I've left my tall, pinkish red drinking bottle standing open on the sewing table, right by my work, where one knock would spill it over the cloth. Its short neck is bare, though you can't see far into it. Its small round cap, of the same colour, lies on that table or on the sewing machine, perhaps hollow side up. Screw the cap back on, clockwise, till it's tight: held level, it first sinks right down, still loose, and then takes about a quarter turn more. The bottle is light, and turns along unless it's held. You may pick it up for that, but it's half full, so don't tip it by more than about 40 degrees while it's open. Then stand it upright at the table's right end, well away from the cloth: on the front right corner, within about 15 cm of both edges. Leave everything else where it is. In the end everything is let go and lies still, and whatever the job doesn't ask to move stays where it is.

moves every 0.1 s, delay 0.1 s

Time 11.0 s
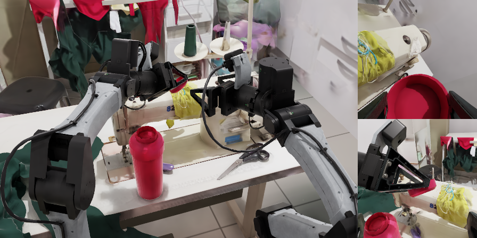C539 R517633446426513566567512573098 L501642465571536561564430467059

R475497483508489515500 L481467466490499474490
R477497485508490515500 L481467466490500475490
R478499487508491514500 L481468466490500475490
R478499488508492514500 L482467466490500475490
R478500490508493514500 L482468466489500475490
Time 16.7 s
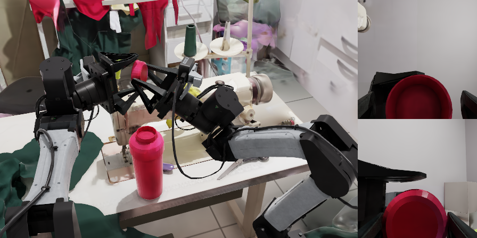C539 R480618437419448526533497594059 L480618438579495561493400500084

hold
hold
R510502497500499498490 L490500492500500500514
R520504495500499496490 L479501483501500500514
R521509495500496490490 L475512478504500504507
R515518499499494485490 L478522476507502509500
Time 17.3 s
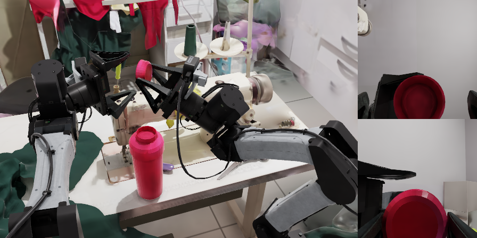C539 R484617436418450527533496594059 L474618436577494563494400498098

R505520500499493486490 L487522483506503509500
R501520499499491485490 L494527490510504512500
R501520500499490482490 L499532494513503515500
R504516501501490480490 L499538496515502518500
R506508498504489481490 L498538497518500520500
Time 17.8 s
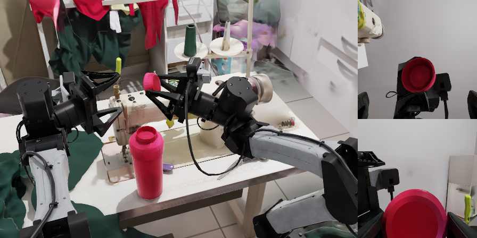C539 R487628439405478524525496597059 L469630431578499562508401488098

R506507496506488481490 L498538498520500522500
R505508496507488481490 L498538498521500522500
R504509498507488481490 L498538499522500523500
R503510501508488481490 L497539499521500522500
R503512503508488482490 L497538499521500522500
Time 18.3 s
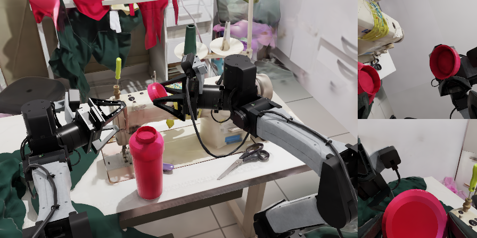C539 R490636440401510513512496599059 L468646430578505563532411467098

R504511505509488482490 L497539500521500522500
R504510506510488483490 L497539501522500522500
R503508509511488483490 L497541501521499522500
R503510510511488483490 L496544502519499521500
R503511513511488483490 L496544502519499521500
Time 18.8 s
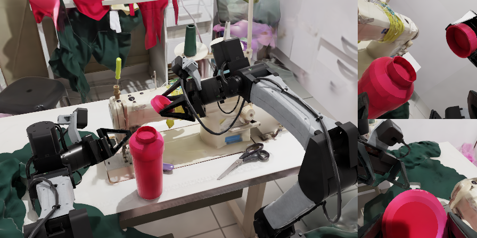C539 R492643439407537499499499600059 L468660429577508563550430449098

R504514516511490483490 L496544503519500521500
R504517518510491482490 L497544502519500521500
R505519518509491481490 L497545501518500520500
R504520518507491480490 L497546501518500520500
R503521517506491481490 L498544500516500519500
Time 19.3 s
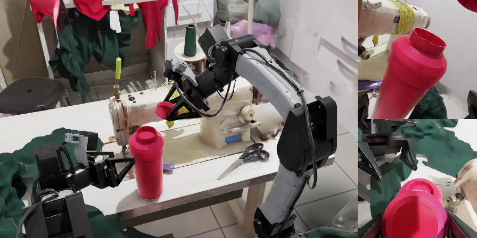C539 R495649442422561489486499599059 L467677429575511565563460434098

R501520514505492483490 L498539500513500516500
R500518511504493485490 L498532500511500514500
R500512509503496490490 L498522500507500510500
R496512507502497493490 L499519500506500508500
R492513504501498494490 L499516500506500507500
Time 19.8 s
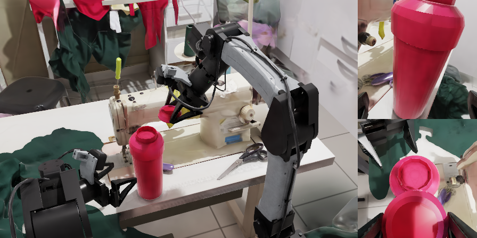C539 R496654446437577487477497597059 L466689429573513567568485428098

R490513502499498494490 L499519499504500506500
R491513502498499495490 L499517499503500505500
R492512503498500495490 L499515499503500505500
R492511503498500496490 L499515499502499505500
R491511503497500496490 L500514499502499504500
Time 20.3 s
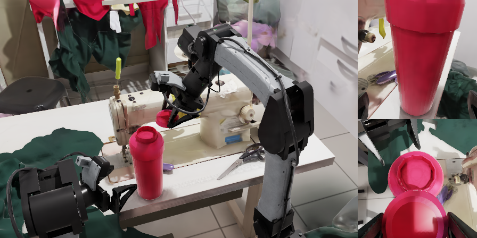C539 R494657445442580486473498596059 L466694429573513567568494427098

R491510504497501496490 L499513499502499504500
R492508504497501497490 L500512499
R494506503498502498490 L500508499
R496505503498502499490 L500506500
R496504503497502500490 L500505499
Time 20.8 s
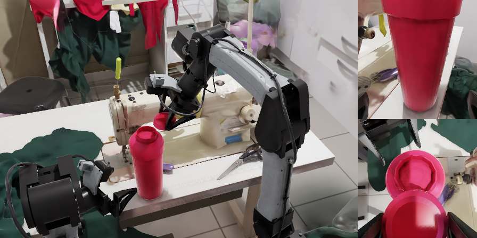C539 R492659445445582485472499596059 L466696429572514568568499427098

R496504503497501500490 L500505499
R496504502497501500490 L500505499
R496503502 L500505499
R497501501 L500504500
R497499501 L500502500
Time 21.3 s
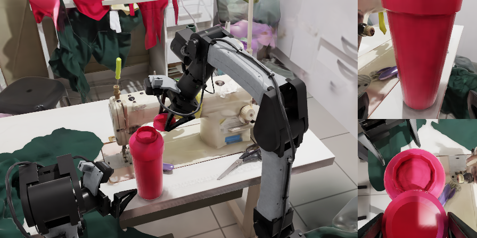C539 R492661446446583484473501596059 L466697429572515568569498427098

R498499500
R498499499
hold
hold
hold
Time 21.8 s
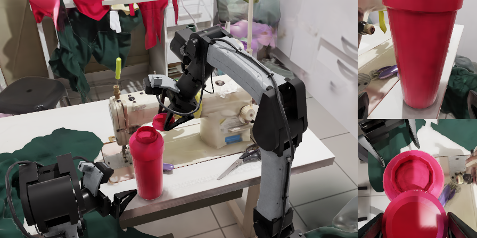C539 R492660446446582484473501596059 L466698429572515568569498427098

hold
hold
L507502506501504499500
L513504513503507498500
L522507520503511496500
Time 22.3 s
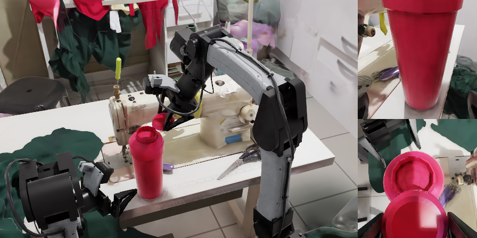C539 R491660446445582484473501596059 L466698430573514567568501427098

L524504525502513495500
L522502524500512495500
L520499520500511496500
L519497516501509497500
L517497513501508497500
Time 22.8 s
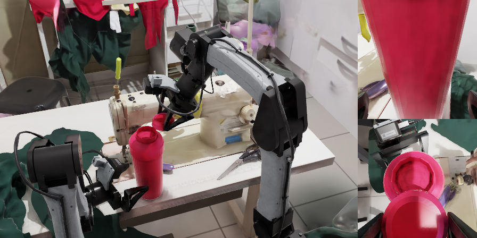C539 R491660446445582484473501596059 L475701437582509557557502418098

L514497511500507497500
L511497511500506497500
L510496510500506498500
L511497509500506498500
L511497508501506498500
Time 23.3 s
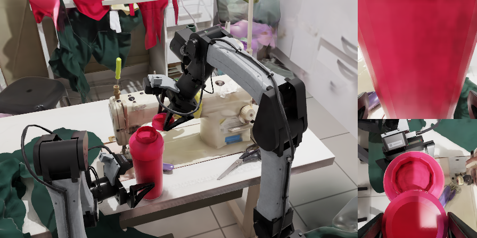C539 R491660446445582484473501596059 L479702441585506552552502414098

L511498508500505498500
L508497507500504498500
L506495505500503499500
L504496505500503499460
L504496504500503499460
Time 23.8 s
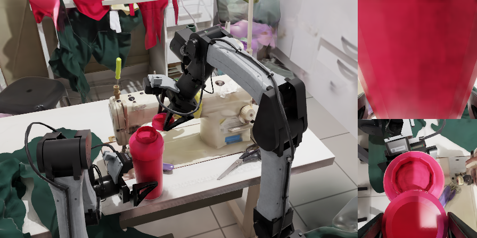C539 R491660446445582484473501596059 L481702442587506550550501413087

L504495504501503499460
L503495504501502499460
L503496503501502499460
L502497502501502500460
L501498501
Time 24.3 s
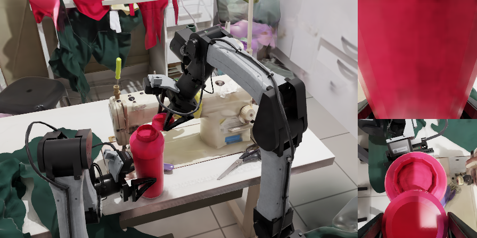C539 R491660446445582484473501596059 L482702443587505548548500412074

hold
hold
hold
hold
hold
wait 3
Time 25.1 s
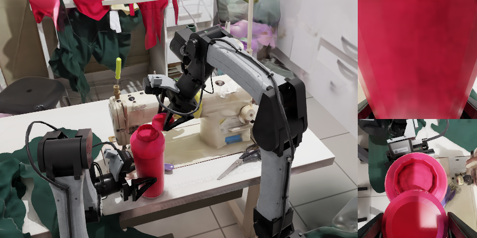C539 R491660446445582484473501596059 L482702443588505547547500412074

hold
hold
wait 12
R496502499499501504490 L500503500
R492503498498501508490 L500505500
R488503493495501514490 L500505500
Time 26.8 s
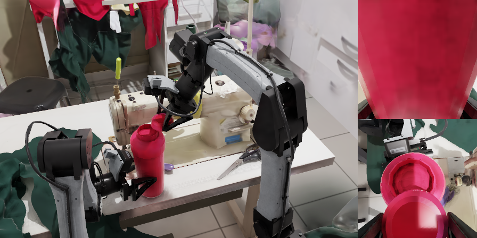C539 R489662447442580484473500596059 L482701443588505547547501412074

R487501490494502518490 L500505500
R488502490494502514490 L500506500
R491503490494502508490 L500506500
R493503493496503503490 L500505500
R493501495498502501490 L500503500
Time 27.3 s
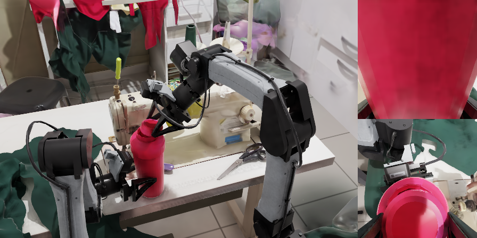C539 R483664444429568480473500596059 L482702443588505548548501412074

R494499496 L501501499
R495500498
R496500498
R497501497502501493490 L501501498
R497503496503501487490 L502501498
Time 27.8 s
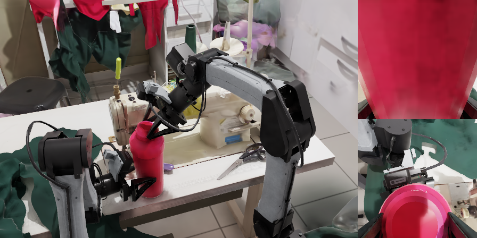C539 R481665444429567481475501597059 L481702443587505548548500412074

R497504498505501482490 L502501498
R497505501506500481490
R498506502504500487490
R499507503503500493490
R499506502501501496490
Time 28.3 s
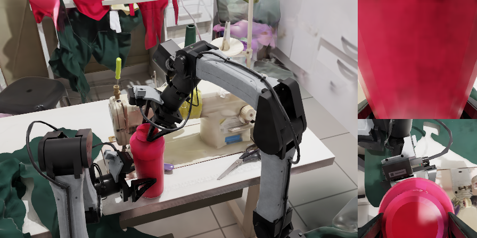C539 R481666442443580485475500597059 L482702443588505547547502412074

R499506502500501497490
R499506502500501497490
R500506501500501497490
R500506501500501497490
R500506501500501497490
R500506501
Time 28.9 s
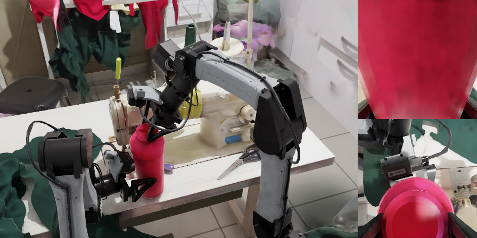C539 R481666443443581486475499597059 L482702443588505547547502412074

R500506501
R500506501499509497490
R500507501499517498490
R501508499498524498490
R502509498497528497490
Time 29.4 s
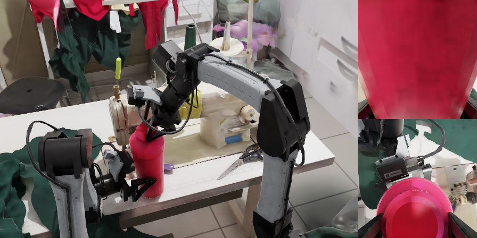C539 R481666443441581492484498599059 L482702443588505548548500412074

R502510499496529496490
R502510499495530496490
R502509499496529497490
R502508499497530498490
R502507499497530499490
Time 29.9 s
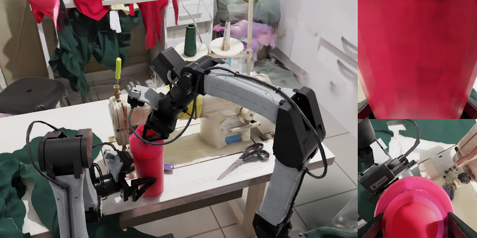C539 R481668444444582515523498597059 L482702443588505548548500412074

R503506499497530499490
R503506499496530499490
R503506499497530500490
R503506499497530500490
R503506500497530500490
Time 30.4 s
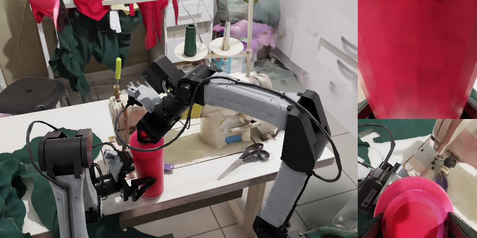C539 R481668444453582534556498583059 L482702443588505548548501412074

R503506500497530500490
R503505500497531500490
R502505501497531500490
R501504501498531501490
R501504502498531501490
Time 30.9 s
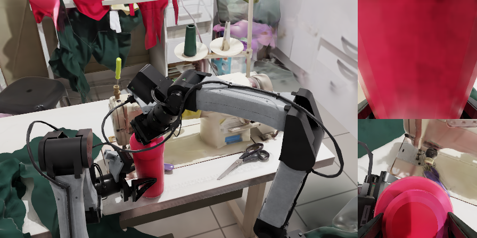C539 R481668443468581548582498558059 L482702443588505548548501412074

R501505502498531501490
R501504502499531502490
R501504502499531502490
R501504502499531502490
R500504502499531502490
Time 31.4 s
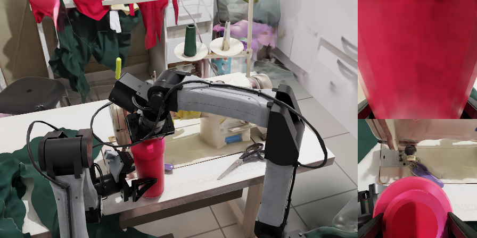C539 R482668443486582556596497529059 L482702443588505547547502412074

R500504501500532503490
R500504501500532504490
R499505502500523504490 L498501501
R498505502500515504490 L498501502
R499505502500508502490 L498500502
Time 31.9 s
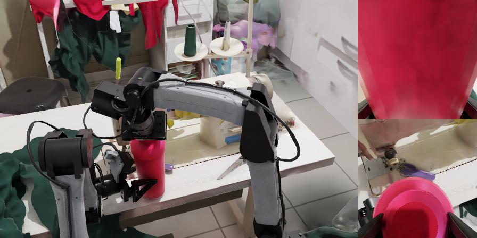C539 R482668443504582558600498496059 L482702442589505546546501411074

R499505502499505501490 L498500502
R499505502499504500490 L498500502
R499505502499504500490 L498500501
R498505502499503500490 L498500501
R498505502499503500490 L498500501
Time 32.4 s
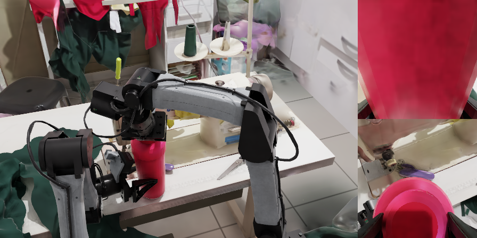C539 R483668443505581558600499493059 L483702442589505546546501411074

R498505502499503500490 L498500501
R498505502499503500490 L498500501
R498505502
R499502501
R500499500
R499499500499502500532
R499499501499502501532
R499499501500502501525
R500495502
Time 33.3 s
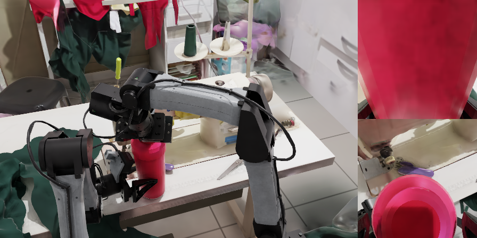C539 R482669442506583556600498492089 L483702442589505546546501411074

R500494503
R500494503
R500494503
R499493503502492501500
R499492503502483500500
